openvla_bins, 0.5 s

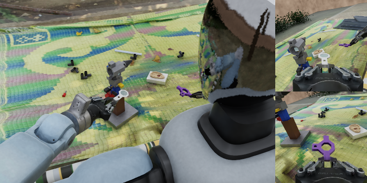R 248 18 1173, -82 12 56, 49 -38 79, 15. L -80 31 913, 44 -25 86, 80 55 -25, 15. Camera 883, 0 -75 -66

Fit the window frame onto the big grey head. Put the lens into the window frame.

121 127 118 126 125 137 0 169 125 134 122 122 147 0
